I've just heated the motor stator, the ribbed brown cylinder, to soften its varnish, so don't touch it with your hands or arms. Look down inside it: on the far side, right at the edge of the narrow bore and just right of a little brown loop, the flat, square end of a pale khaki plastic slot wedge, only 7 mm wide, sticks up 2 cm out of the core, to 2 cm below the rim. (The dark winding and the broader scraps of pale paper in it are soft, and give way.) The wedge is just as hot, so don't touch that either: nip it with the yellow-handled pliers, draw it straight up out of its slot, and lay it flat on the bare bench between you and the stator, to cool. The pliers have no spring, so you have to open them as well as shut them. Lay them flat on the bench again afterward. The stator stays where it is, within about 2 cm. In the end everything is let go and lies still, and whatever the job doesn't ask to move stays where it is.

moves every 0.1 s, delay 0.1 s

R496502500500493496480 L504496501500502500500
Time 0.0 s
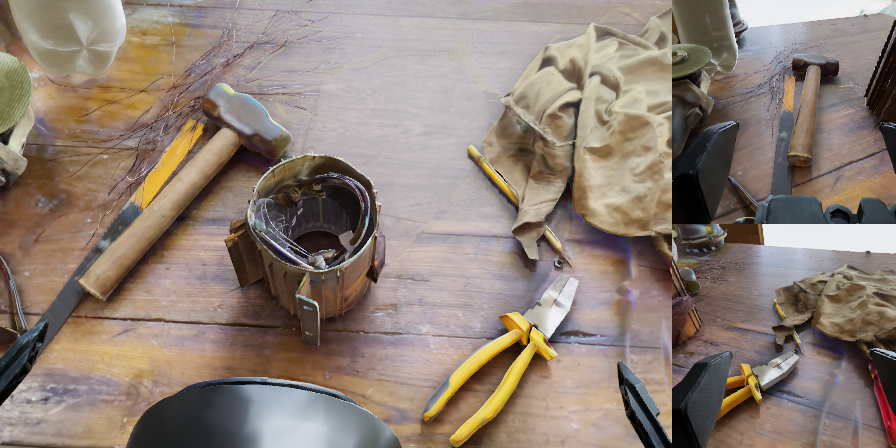C567 R567655287471527592596502529081e548663224 L433657297546525585589496454082e442667234

R493504500499487491480 L508493503501503500500
R490506500499481488488 L512489504501505500500
R490507499498480487500e516486490 L515488504502506500500e490493494
R490507499498480487500e517483490 L515488504501506500500e489491492
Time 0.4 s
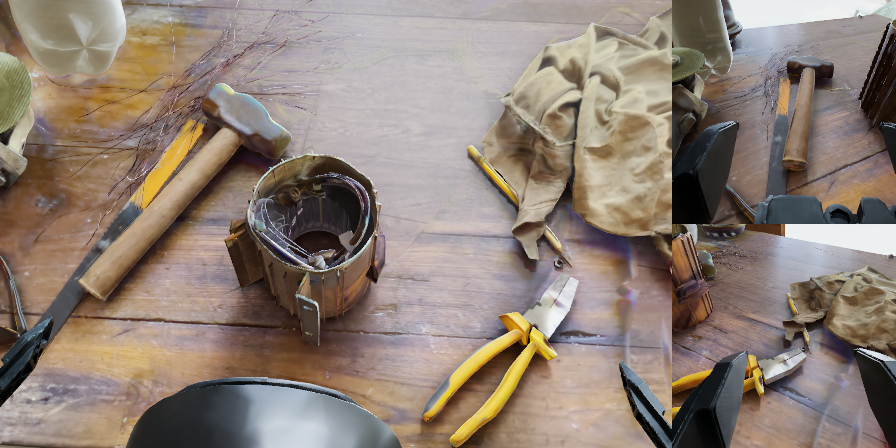C567 R565656287461531587590494543062e551662224 L435655298548525584587496452082e441667235

R488506499499480487500 L516488504501507499500
R487504501501480488500 L516486505502507499500
R488505499500480488500 L514488504502506499500
R490506499499480487500e518484500 L514488503502506499500
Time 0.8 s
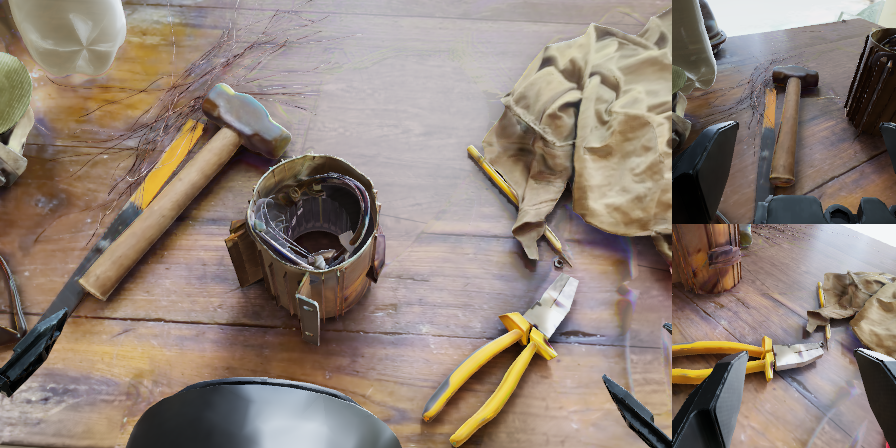C567 R561658287447540575576483563062e556657222 L440652299554524581584495446082e437664234

R491507499499480487500e519481499 L514488503501505500500e490494501
R490506499500480488500 L514488503501505500500e489493502
R489504500501480489500 L514488503501506500500
R490504499500480488500 L514489504501506499500
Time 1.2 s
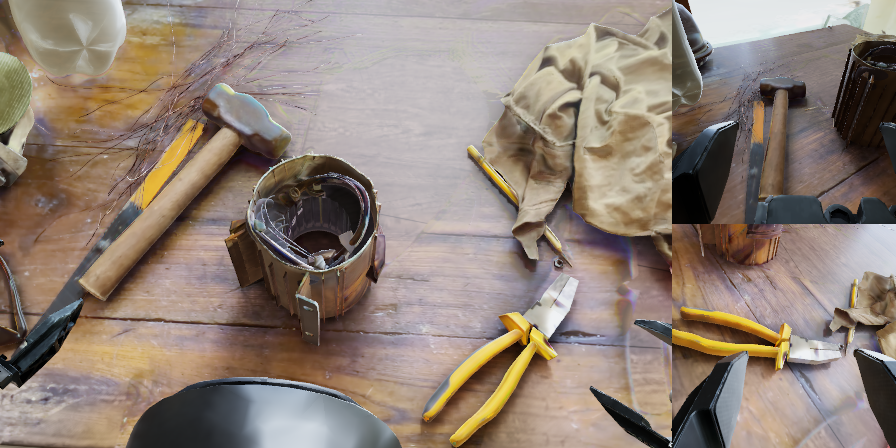C567 R558661286438551560556475579062e562652223 L444648300558523578581496441082e435663236

R491506498499480487500e517481506 L514489504501506499500
R492506498499481487500e517479506 L514489503501505499500
R491505499500481488500 L513489503501505499500
R490503501501481489500 L513489503501505500500
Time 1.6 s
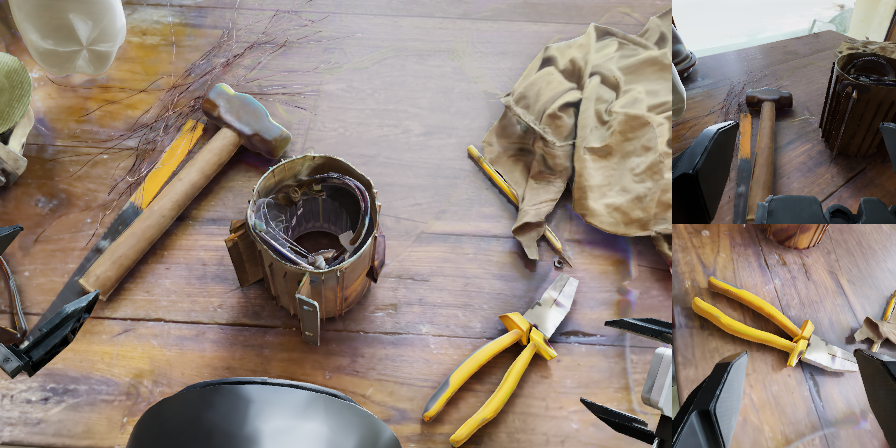C567 R555664285434562542531471591062e568647226 L449645302563521575577496436082e432662240

R491504500500480488500 L512489503501506500500e490493509
R492506499499480487500e513479513 L513489503501506499500e490492508
R493506499499481487500e513476513 L513489503500506499500
R491505500500481489500 L513489503500505498500
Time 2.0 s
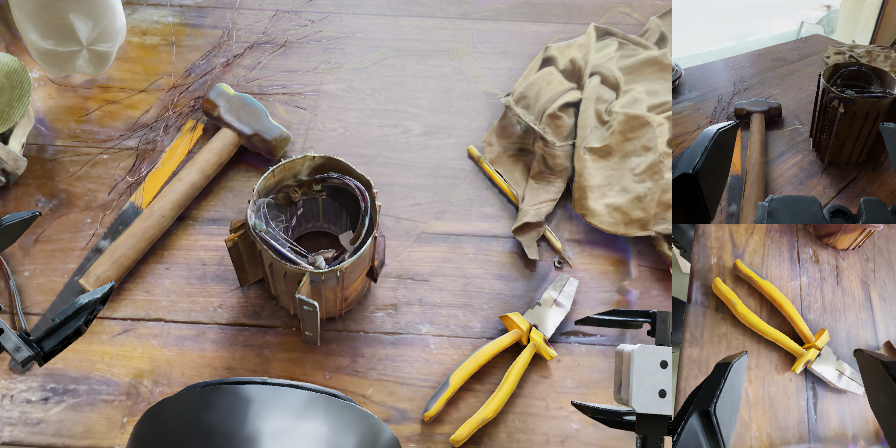C567 R552666285436573525503470595062e572642231 L453641303568520571573497431082e429660244

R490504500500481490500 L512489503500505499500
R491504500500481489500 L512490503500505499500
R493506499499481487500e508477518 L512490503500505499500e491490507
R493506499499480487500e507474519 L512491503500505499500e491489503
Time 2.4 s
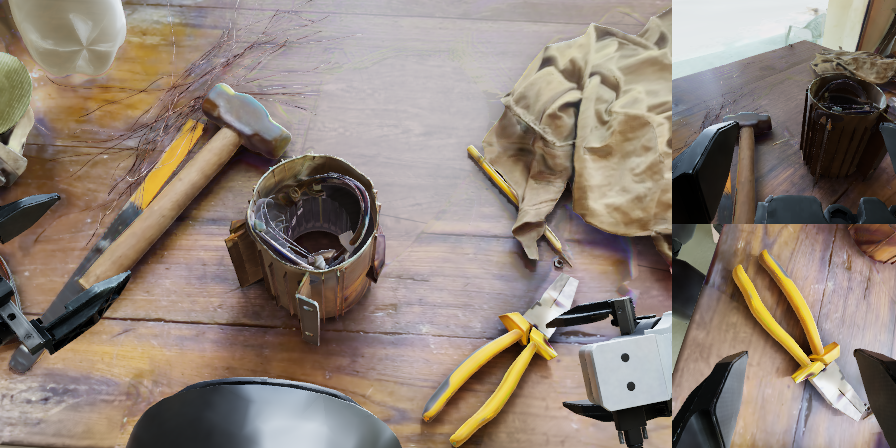C567 R548668285442581510478473594062e575637236 L457637304572519567569497427082e427659249

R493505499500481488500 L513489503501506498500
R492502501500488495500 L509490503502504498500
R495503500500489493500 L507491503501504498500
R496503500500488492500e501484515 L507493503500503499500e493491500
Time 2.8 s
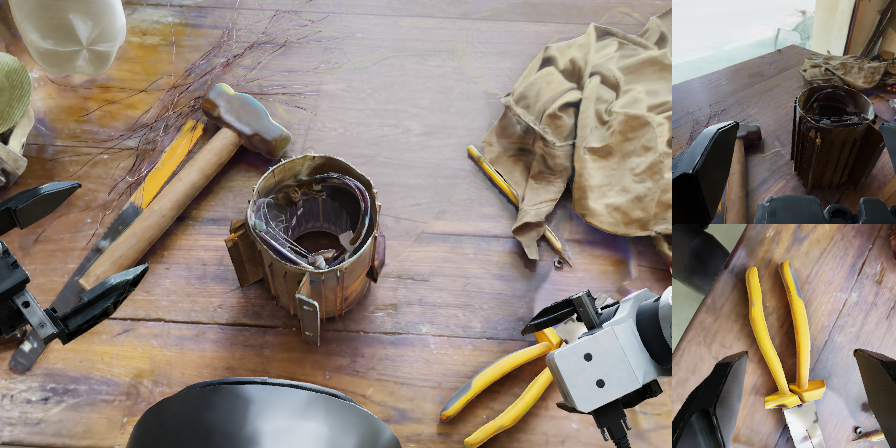C567 R546669285451587497457478588062e577631243 L461635305575518563565497424082e424656251

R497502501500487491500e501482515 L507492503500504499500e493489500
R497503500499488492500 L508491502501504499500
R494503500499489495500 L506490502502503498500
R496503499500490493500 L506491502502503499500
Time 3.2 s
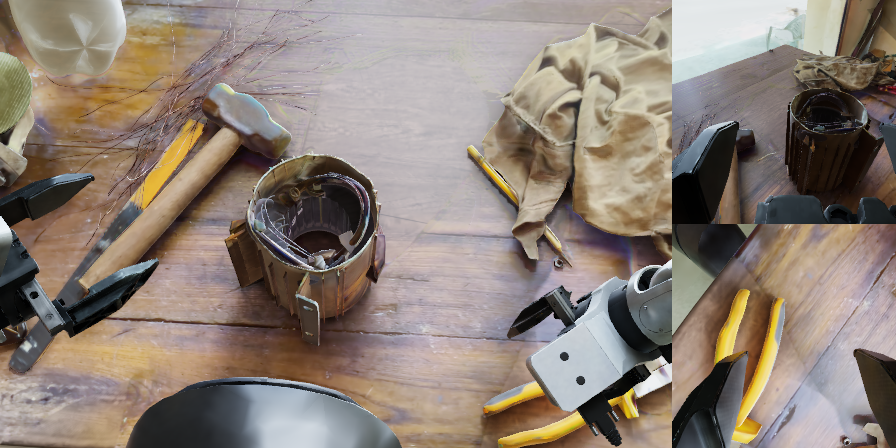C567 R544670285460591490442483580062e577627248 L464633305578519560562496421082e423653252

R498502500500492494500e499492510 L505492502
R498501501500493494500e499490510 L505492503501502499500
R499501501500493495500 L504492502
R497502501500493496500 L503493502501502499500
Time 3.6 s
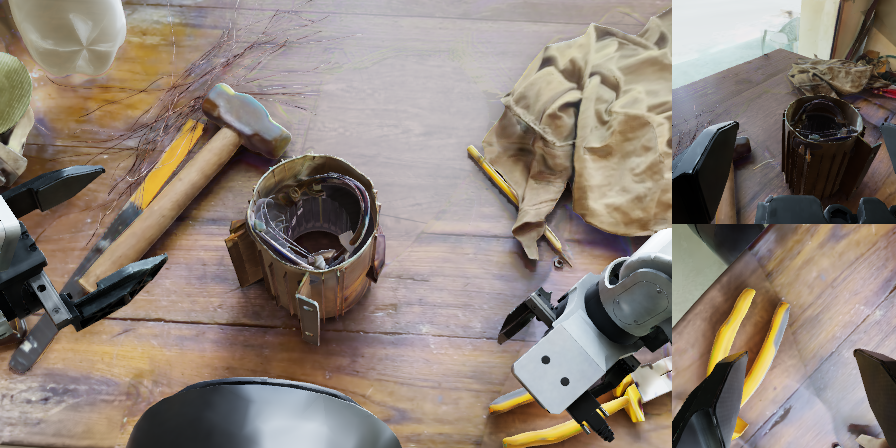C567 R543672285469594485433489573062e577627251 L466631306579518558559497420082e422652254

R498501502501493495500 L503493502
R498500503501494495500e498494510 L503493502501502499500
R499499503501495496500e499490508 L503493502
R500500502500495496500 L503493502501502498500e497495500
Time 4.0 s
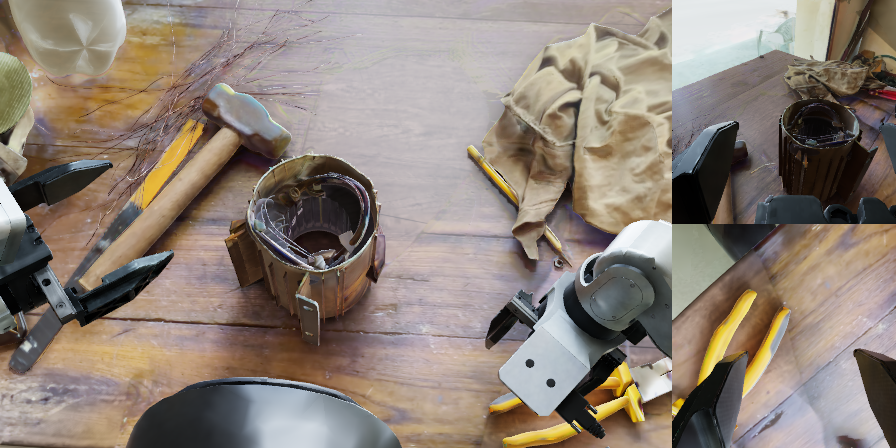C567 R542672285475595482426493567062e576627255 L467630306581518556558497418082e421651255

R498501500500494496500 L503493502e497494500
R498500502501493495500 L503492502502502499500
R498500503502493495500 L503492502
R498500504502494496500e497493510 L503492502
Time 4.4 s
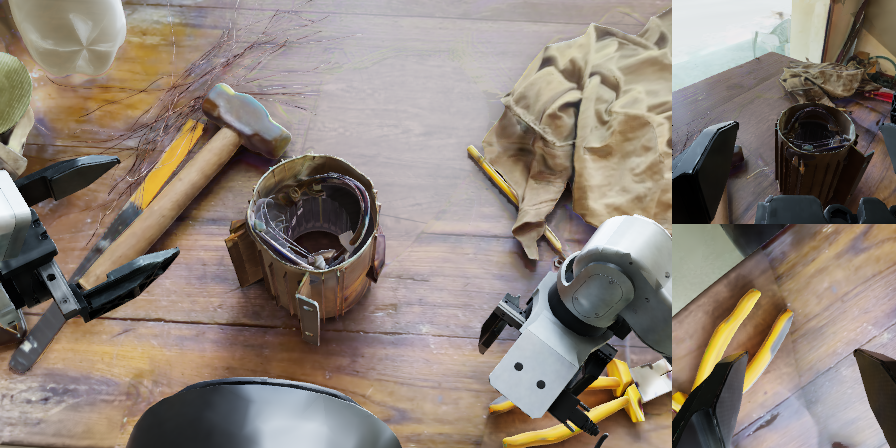C567 R541673285480596479421497562062e576626257 L469629307582518555556497417082e421649256

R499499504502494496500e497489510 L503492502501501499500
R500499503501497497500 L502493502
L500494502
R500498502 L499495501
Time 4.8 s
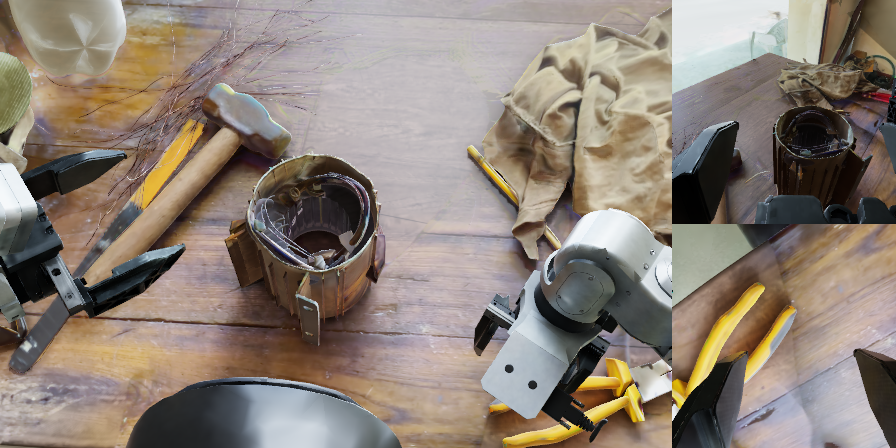C567 R541674285486596477418501557062e575625260 L470629307583518553555497416082e420648257

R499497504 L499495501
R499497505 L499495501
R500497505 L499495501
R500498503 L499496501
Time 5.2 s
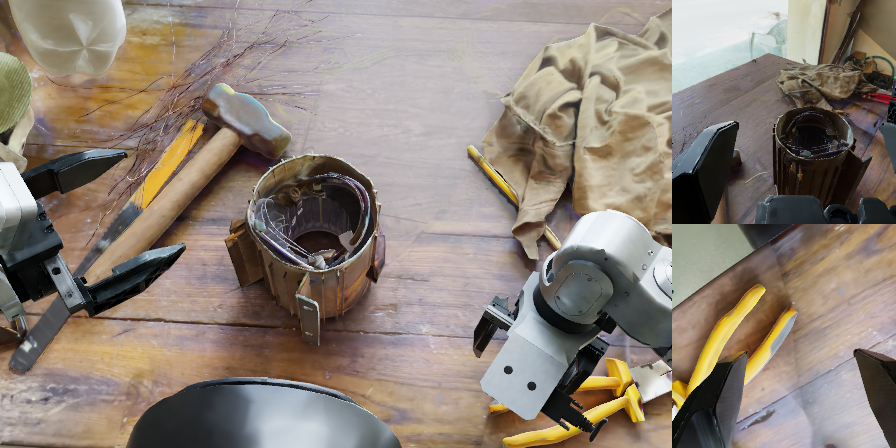C567 R541674285486596478418501557062e575624260 L470628307583517553555497416082e420648257

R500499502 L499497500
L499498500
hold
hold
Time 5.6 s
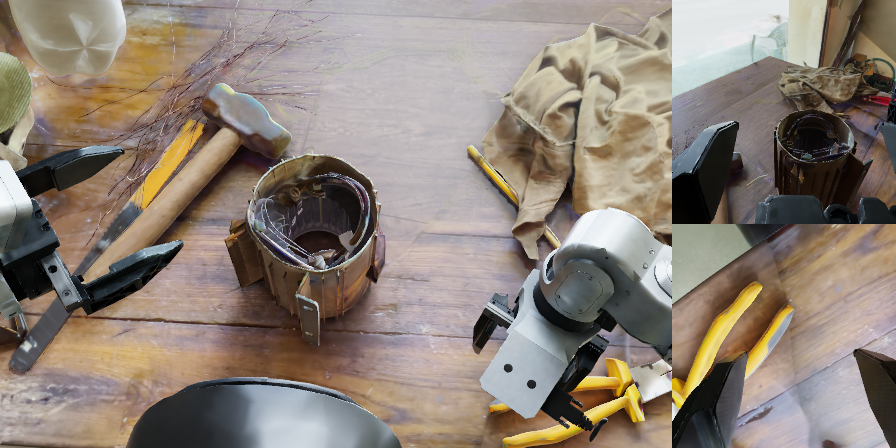C567 R541673285486597479418500557062e575624260 L470627307583516554555497416082e420648257

hold
R506499498500504500500
R511499496500508500500
R515500494499510500500
R509500494499508502500
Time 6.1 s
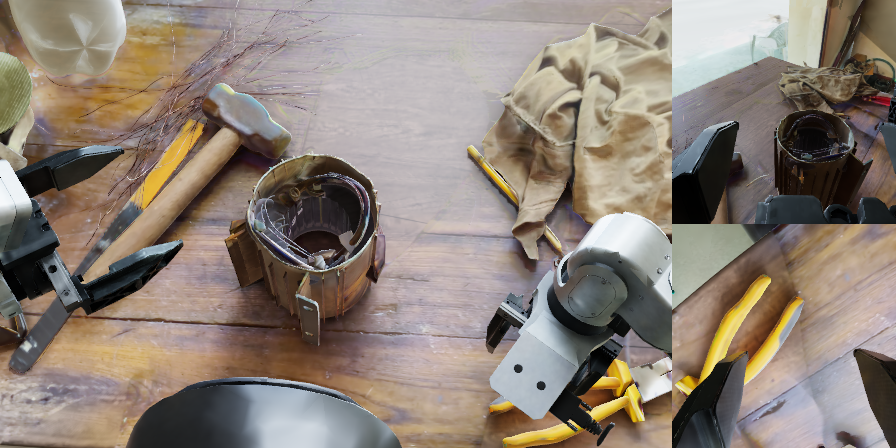C567 R544673285486597480422502562062e576622258 L469627307583516554555497417082e420648257

R509500494499508502500e501484488
R510500493500510501500e500482487
R512501491498510501500
R509503490497509502500
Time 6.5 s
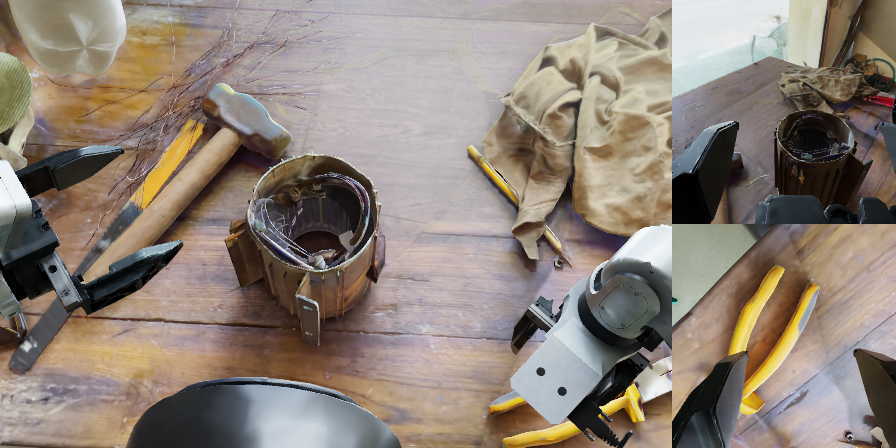C567 R549673283485597483429501571062e576617253 L469627307583516554555497417082e420648257

R508501493498508503500
R509501493499508502500
R508501494499508502500
R507501494499507501500
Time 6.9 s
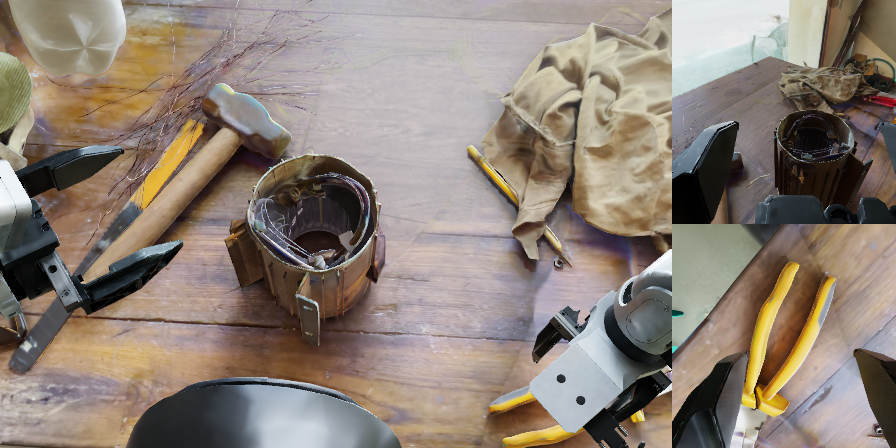C567 R552673281482597485436501577062e576613249 L469627307583516554555497417082e420648257

R506501495498506501500
R506501494498506501500
R504502495498505502500
R505502495498505501500
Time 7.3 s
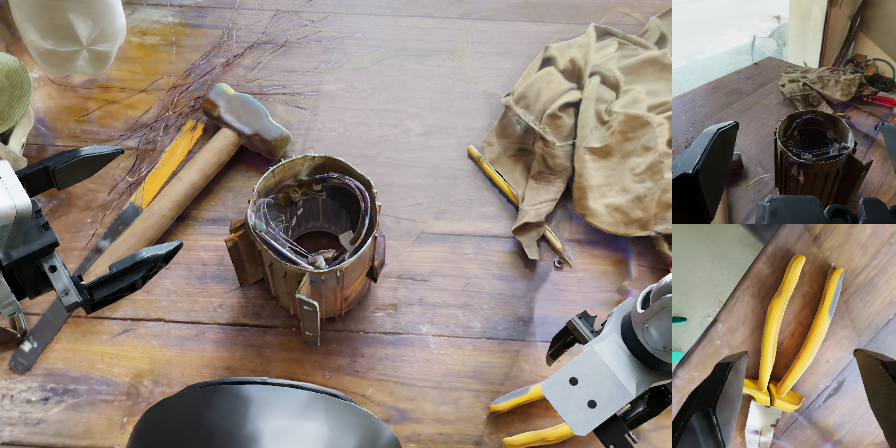C567 R555673280481597486441501581062e575611248 L469627307583516554555497417082e420648257

R504502495499504502500
R505501495499505501500
R505501495498505501500
R504501495498505501500
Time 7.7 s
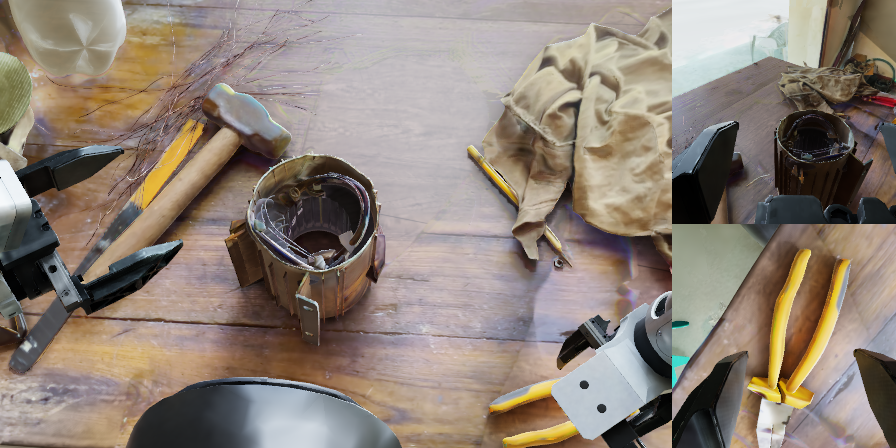C567 R556673279480597487445500584062e574609246 L469627307583516554555497417082e420648257

R505502495498505501500
R505501494498505501500
R505502495498505502500
R505501495498505501500
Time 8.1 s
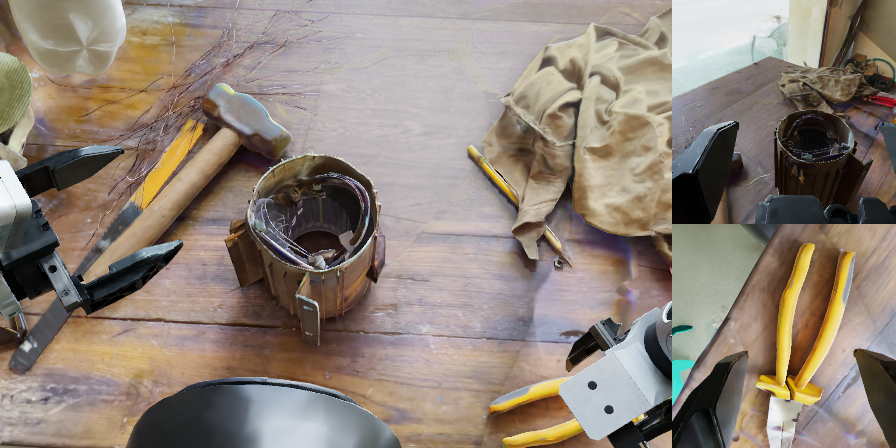C567 R558673279480597488449500586062e574608246 L469627307583516554555497417082e420648257

R505502495499505501500
R504501495499504501500
R502502495498503501500
R500501497
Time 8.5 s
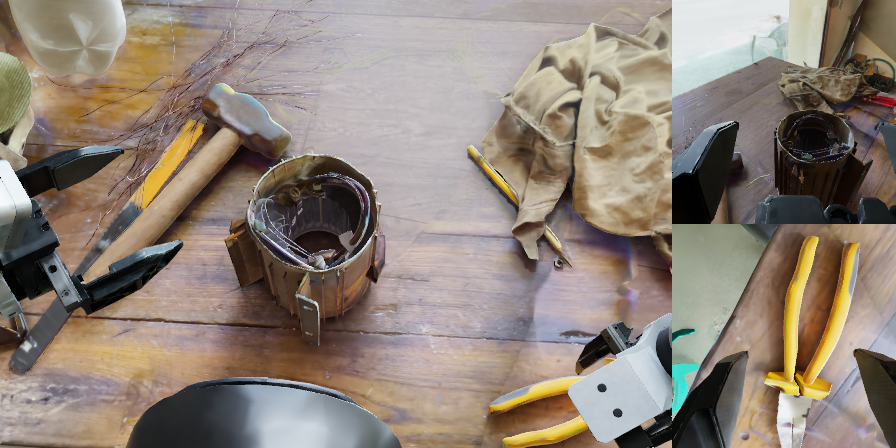C567 R559673278479597489452500588062e574607245 L469627307583516554555497417082e420648257

R500501497
R500501497
R500502497
R500502497
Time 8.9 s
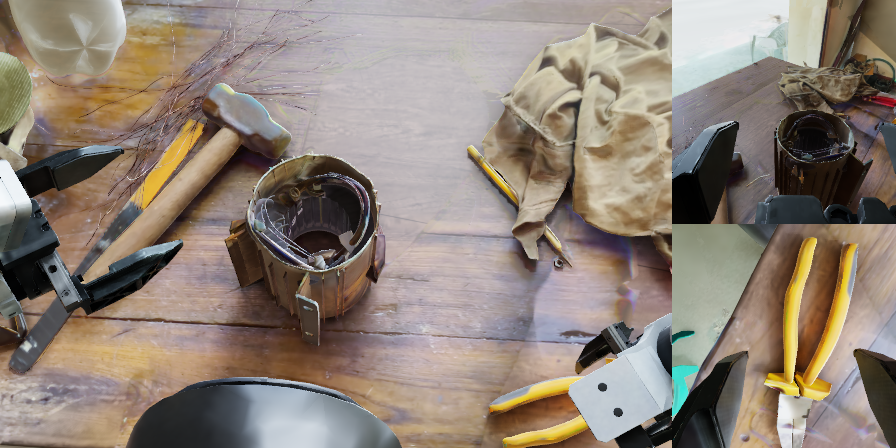C567 R559673278478597489453500588062e574607245 L469627307583516554555497417082e420648257

R500501498
hold
hold
R501506500500500500465
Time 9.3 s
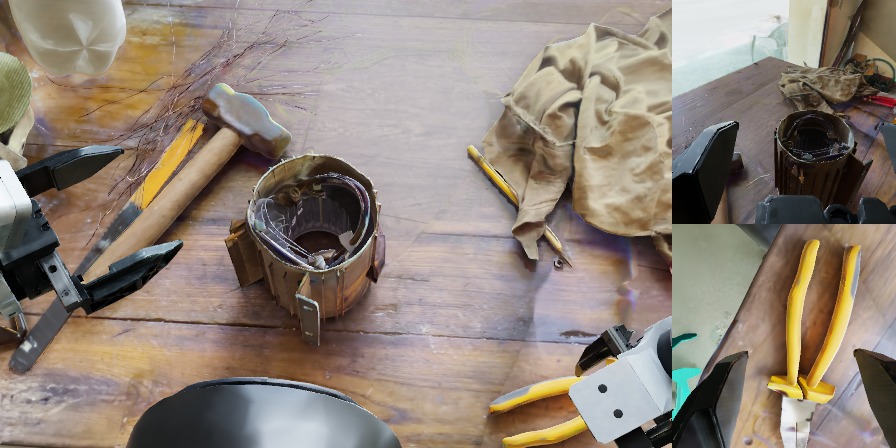C567 R559673277478597488454501589062e574607245 L469627307583516554555497417082e420648257

R501512499500500500465
R501516499500500500478
R502516499500500499495
R502515500
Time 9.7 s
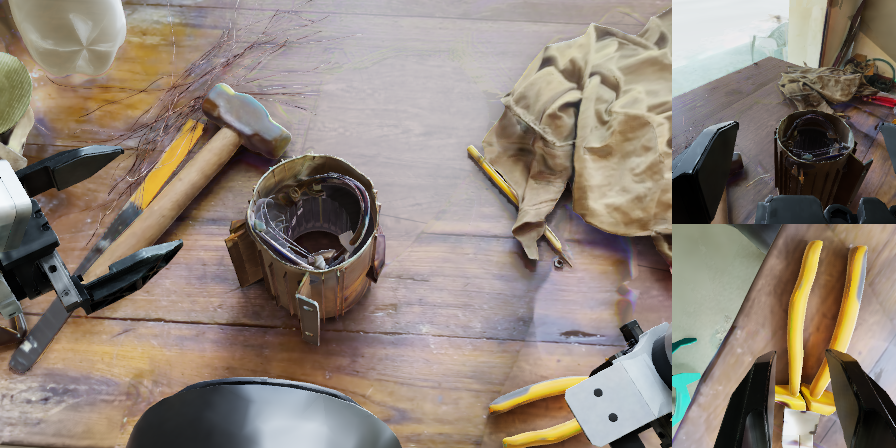C567 R559677277476596487454501589028e574609246 L469627307583516554555497417082e420648257

R503514499
R502513499501500499500
R502511499
R502510500
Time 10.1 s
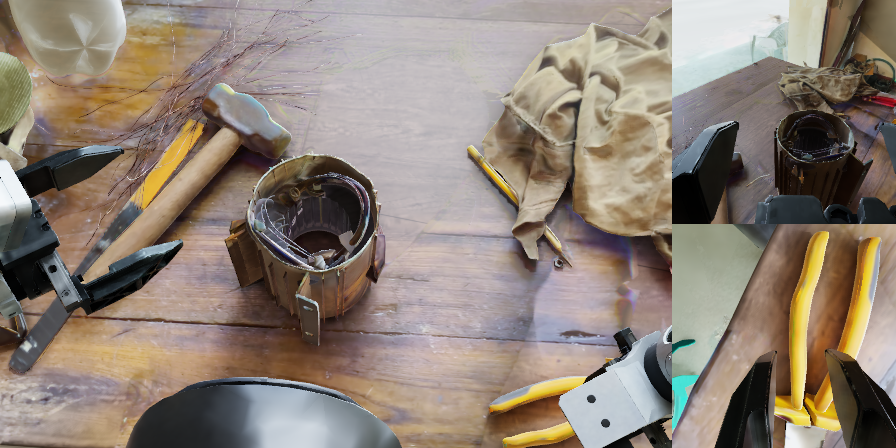C567 R559681276476596488455500589028e575611246 L469627307583516554555497417082e420648257

R501509500
R501509500
R501508500
R502507500
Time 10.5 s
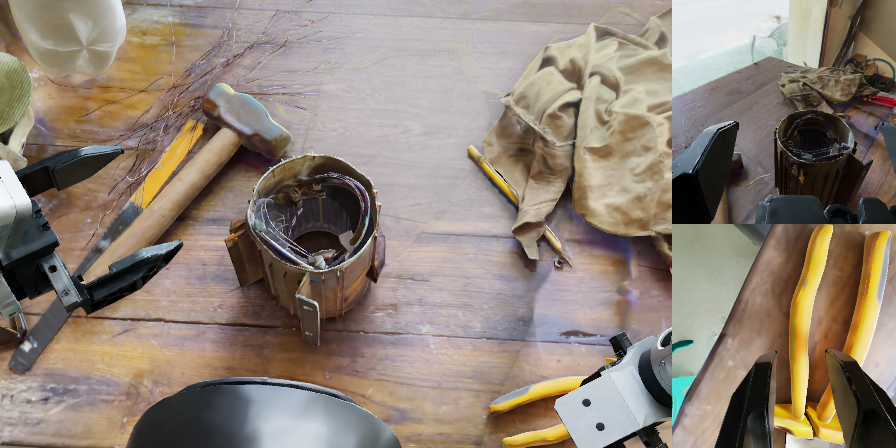C567 R559684276476596488455500589028e576613247 L469627307583516554555497417082e420648257

R502506500
R501506500
R501507500
R501507500
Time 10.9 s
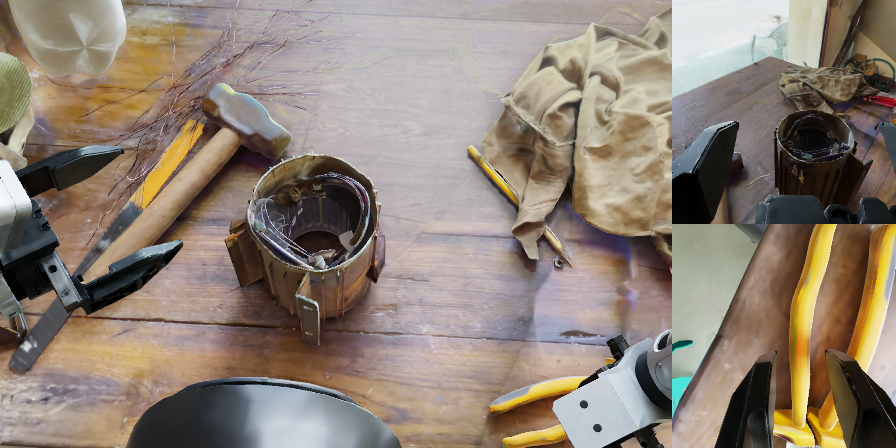C567 R559686276476596488455500590028e576614247 L469627307583516554555497417082e420648257

R501507500
R501506500
R501506499
R501506499
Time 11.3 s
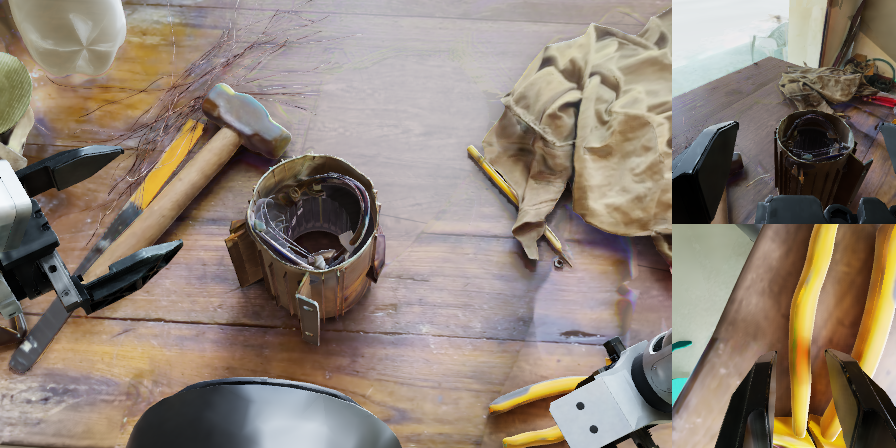C567 R559688276476596488455500590028e576616248 L469627307583516554555497417082e420648257

R501507500
R501505500
R501503500
hold
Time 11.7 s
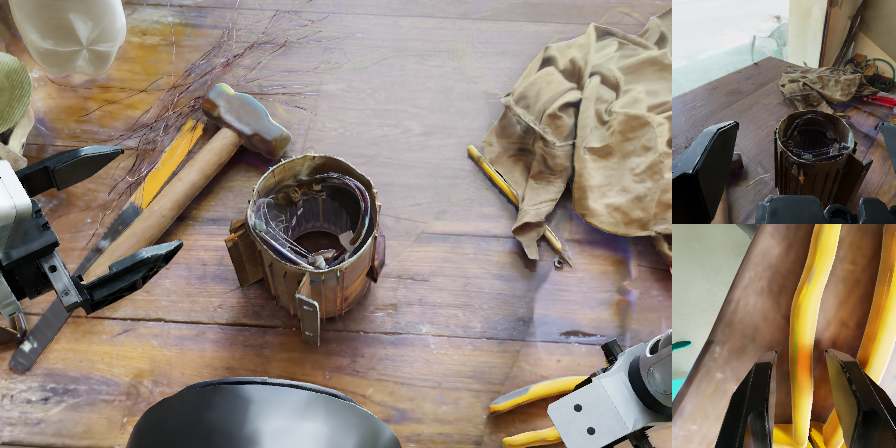C567 R559690276476596488455500590028e576617248 L469627307583516554555497417082e420648257

hold
hold
R500501499500499499473
R500500499500499499473
R500500500500500499486
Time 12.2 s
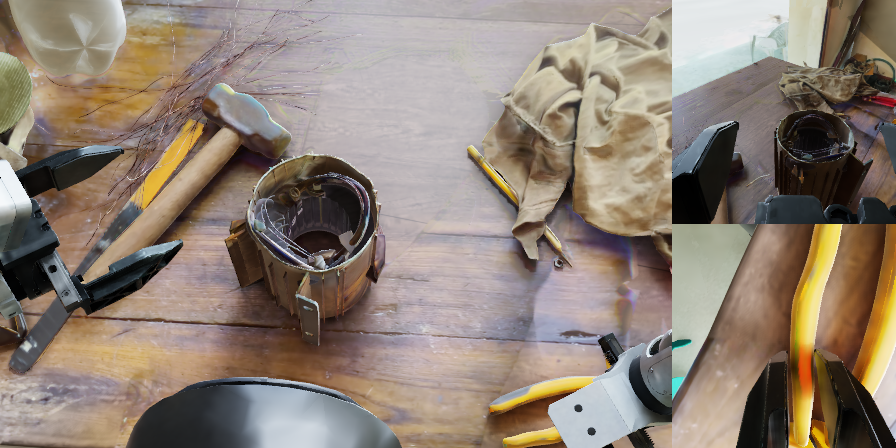C567 R559690277477597488456500590015e576617248 L469627307583516554555497417082e420648257

R500500500500500500487
R500500500500500500487
R500500500500500500487
R500483500500499504490
R500467500499498507490
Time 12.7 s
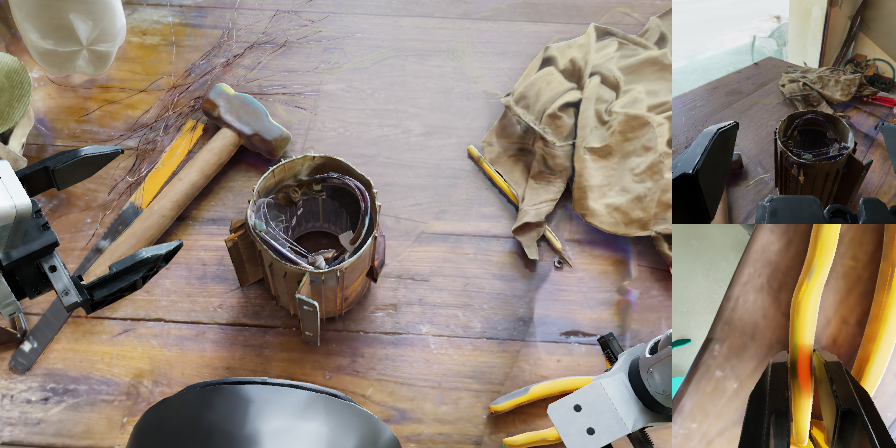C567 R560690276477597488455500589014e576616248 L469627307583516554555497417082e420648257

R492456503499497515490
R482456510501498521490
R477460512502498524490
R477462513503498523490
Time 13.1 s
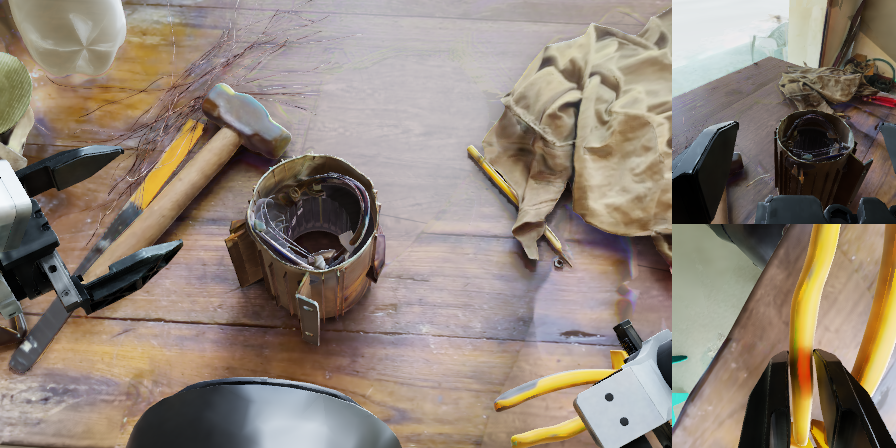C567 R557678276463592485453496588014e576613247 L469627307583516554555497417082e420648257

R476464513503498524490
R474465513503498524490
R473465515504499524490
R472463516505500524490
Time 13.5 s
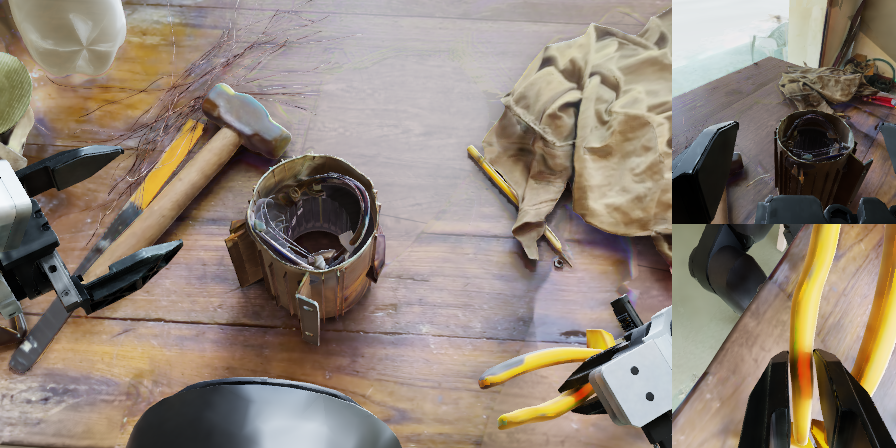C567 R550668279442580483453484587014e576615249 L469627307583516554555497417082e420648257

R468461517505500524490
R464459518505500524490
R457457520504500525490
R453455521503500525490
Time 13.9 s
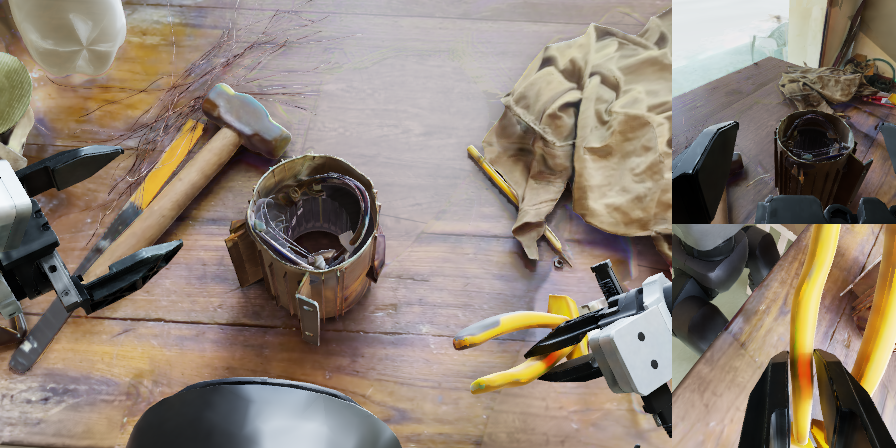C567 R539657284424563485458469586014e576617251 L469627307583516554555497417082e420648257

R450454522503500523490
R448454523502500522490
R447455522502500521490
R447455522501501520490
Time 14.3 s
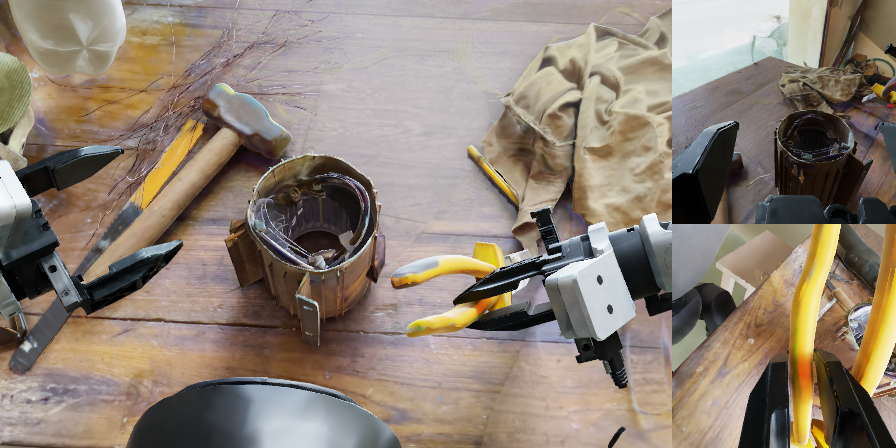C567 R523645291411543485466458584014e576620257 L469627307583516554555497417082e420648257

R449455521501501520490
R450455521500501521490e486519532
R456459519500501523490e484522530
R462461518501502524490
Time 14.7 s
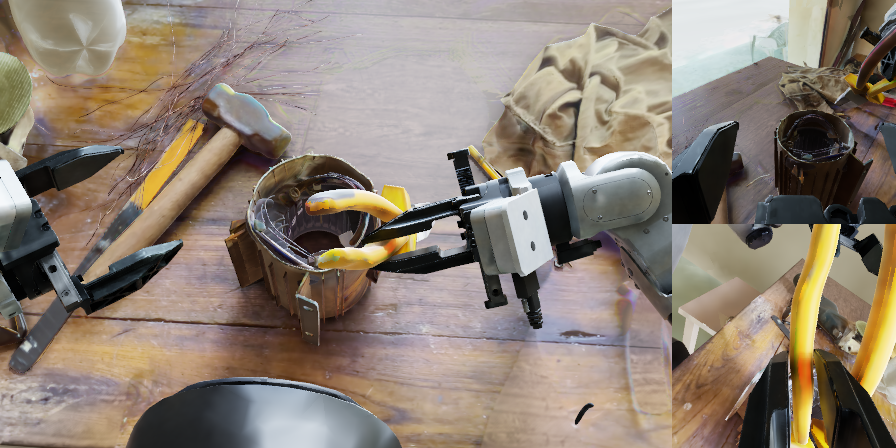C567 R505633298404522484475453584014e572626267 L469627307583516554555497417082e420648257

R476470514503502523490
R484474510503502524490
R492478506504502525490
R494479505503502525490
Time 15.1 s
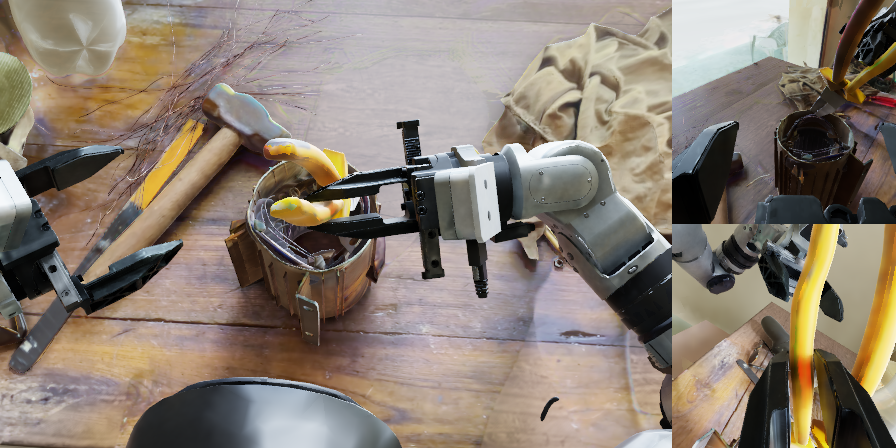C567 R496627303401498486489449585014e567634274 L469627307583516554555497417082e420648257

R497482503504501518490
R500484502504501510490
R502486501504501505490
R501487500504500505490
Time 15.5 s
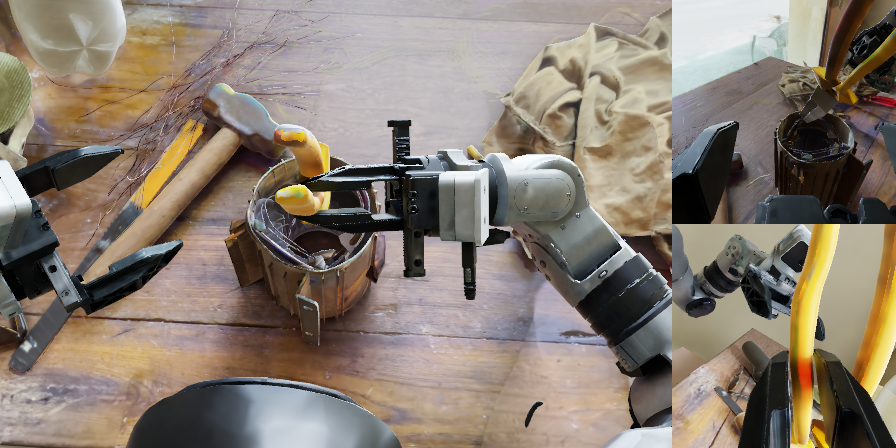C567 R494625304402484487497448585014e565639275 L469627307583516554555497417082e420648257

R501487500504500504490
R501487500504500504490
R501490499503500503490
R501493499
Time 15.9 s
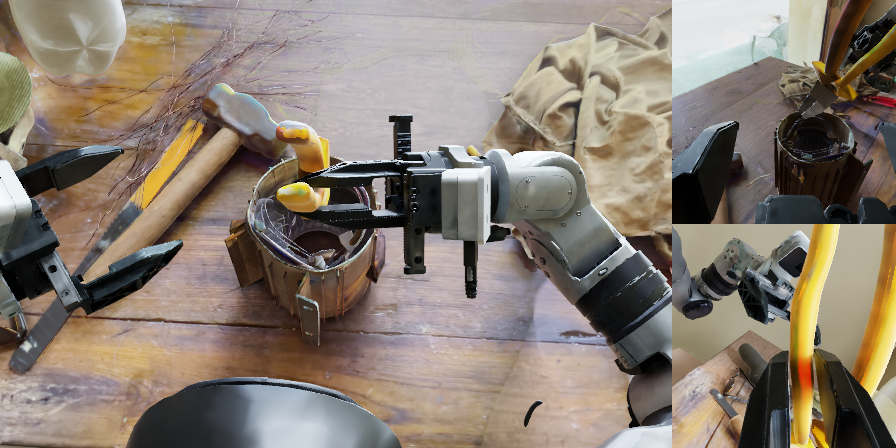C567 R494624304403482486498446584014e564639275 L469627307583516554555497417082e420648257

R500495500
R500497500
hold
hold
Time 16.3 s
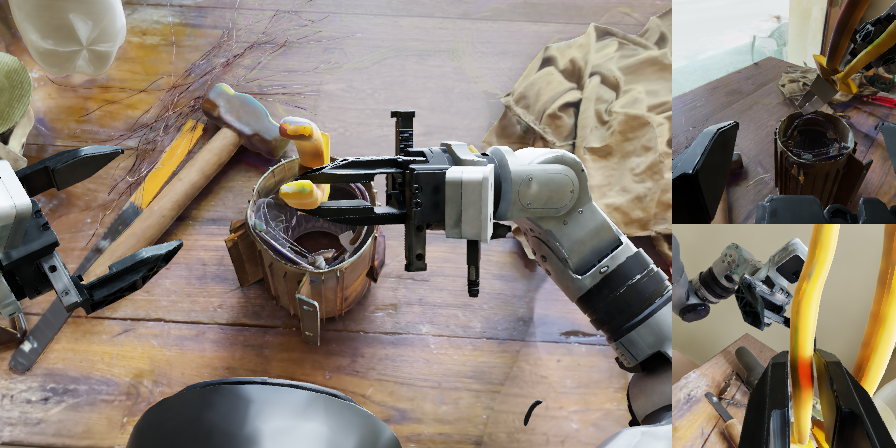C567 R494622304403481486499444583014e564639275 L469627307583516554555497417082e420648257

hold
hold
L505497501503503499460
L510493501506506499460
L514490502509508499460
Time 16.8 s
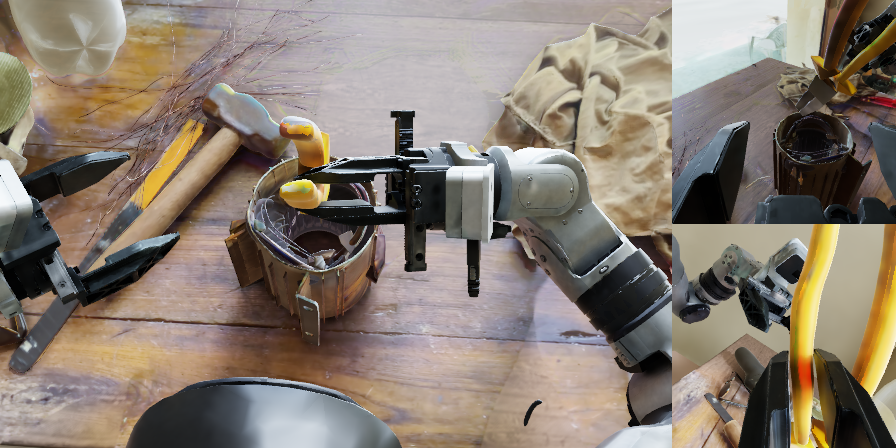C567 R494622304403480486499444583014e564639275 L470627307584515553553498415059e420648258

L514491502508508499477
L514492502508507499489
L514492502508508499500
L515491502509508499500
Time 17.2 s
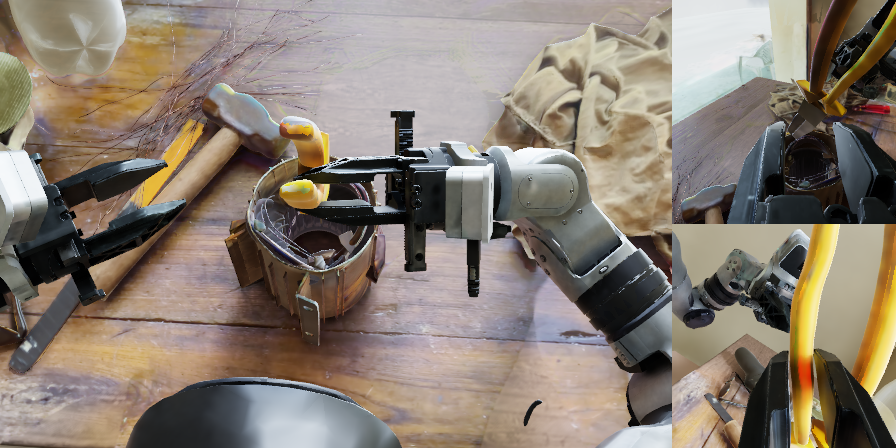C567 R494622304403480486499445583014e564639275 L475623308588509546545506411027e421648262

L515491502508508499500
L514491502508507498500
L514491502508508498500
L514491502508508498500
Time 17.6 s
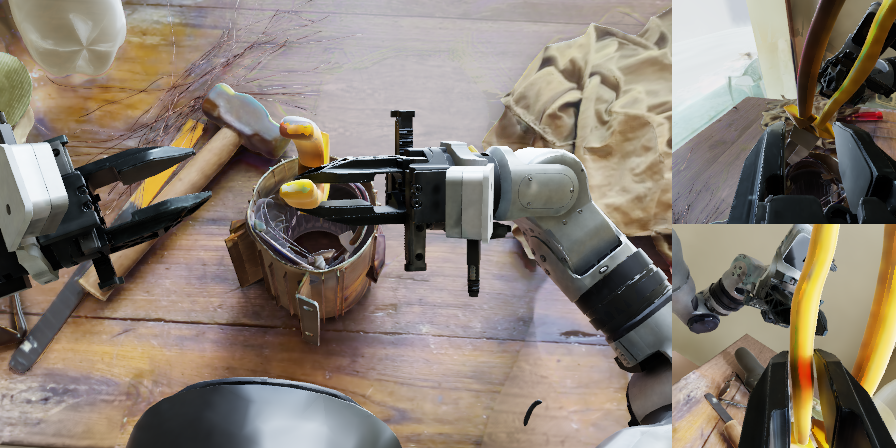C567 R494622304403480486499445583014e564639275 L480619308593503538537515408027e423649266

L514491503508508499500
L514492503507507499500
L514492503507507499500
L515492502507507499500
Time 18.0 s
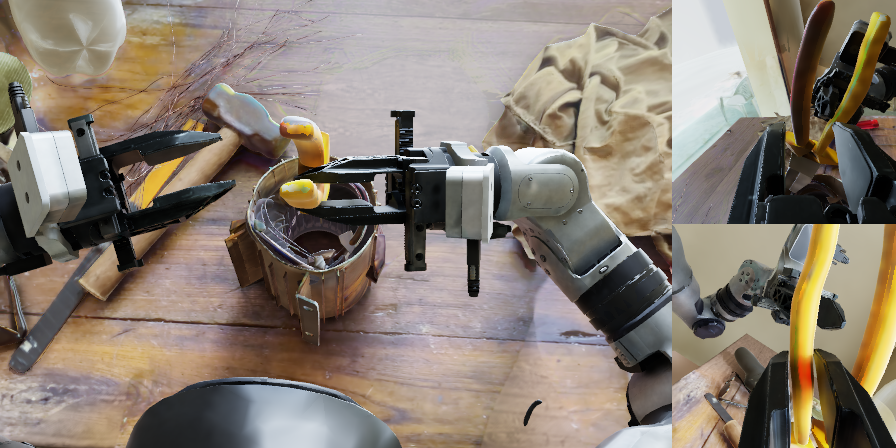C567 R494622304403480486499445583014e564639275 L485616309596498529529524407027e425648271

L515492502508507499500
L512494502506506499500
L513496502504504499500
L515496503503503499500
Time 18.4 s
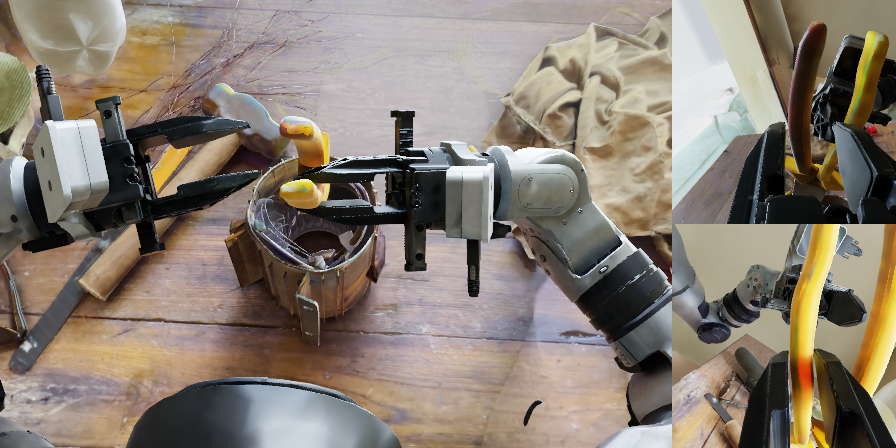C567 R494622304403480486499445583014e564639275 L489613309597495522522531407027e427648276

L517496503503503499500
L516497503503503499500
L516498503
L517498503
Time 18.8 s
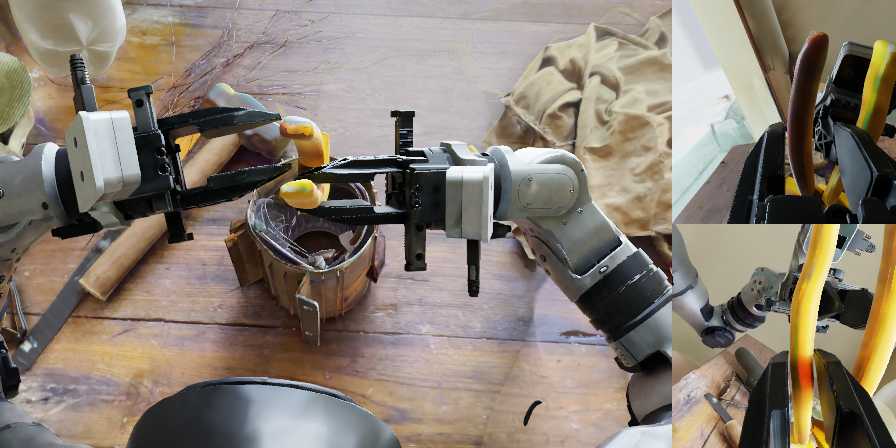C567 R494622304403480486499445583014e564639275 L494612310598493518520533408027e430648280

L518498504
L514499503
R499500503497500500490 L508500508495500501500
R499499506494500500490 L502500513491499500500
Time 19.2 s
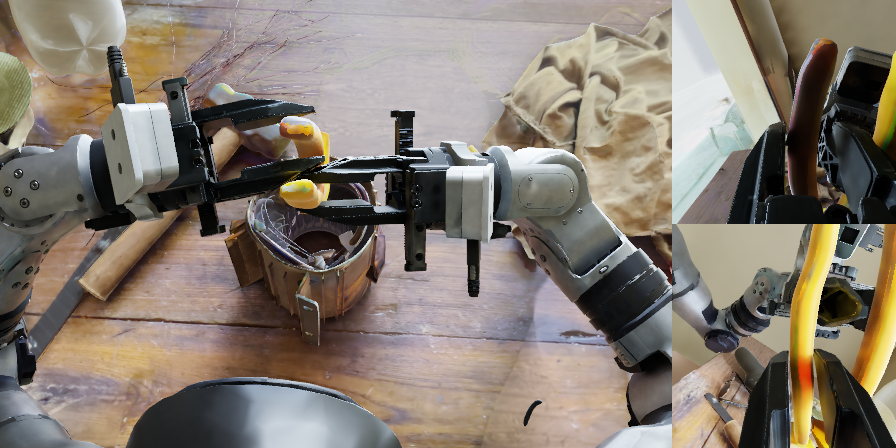C567 R494622304403480486499445583014e564639275 L499612311598493518519534408027e433647283

R499499509492500499490 L500500516487500499500
R499501508493500499490 L500500512489501499500
R498501508493500499490 L500500512489501499500
R498501508493500499490 L500500513489501499500
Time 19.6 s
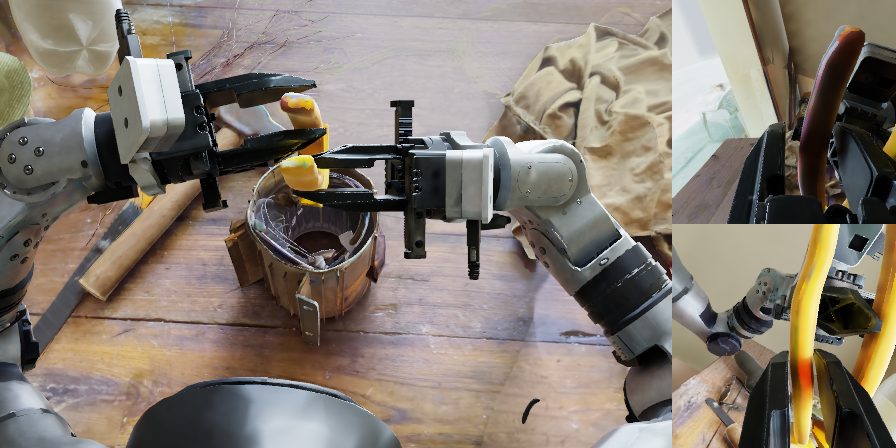C567 R494621307403479488500450587014e564639276 L499612316598496520521522405027e434644285

R498501509492500499490 L500500514487501499500
R499501507493500499490 L501500511490501499500
R499501508493500499490 L501501511490502499500
R499501508493500499490 L501501512490502499500
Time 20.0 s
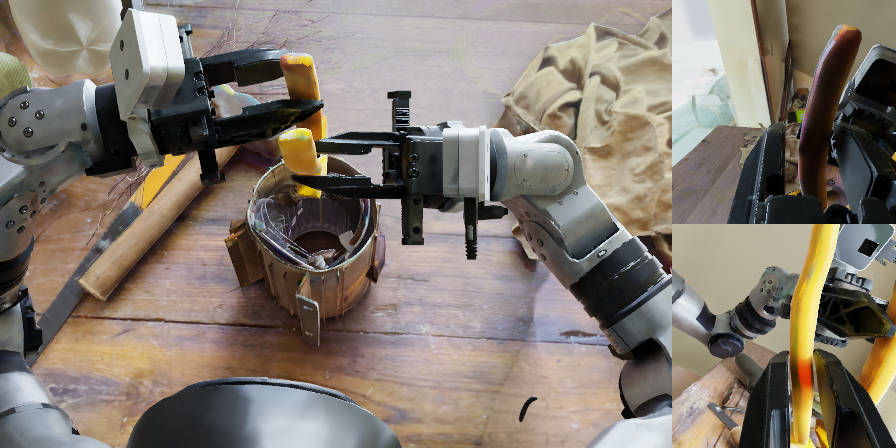C567 R494621309403478490500457590014e563638277 L499613322598499521521509403027e435642288

R498501509493500499490 L501501512489502499500
R498501507493499499490 L501501510489501499500
R498501507494499499490 L502500508490502499500
R499501506494500499490 L503500507492502499500
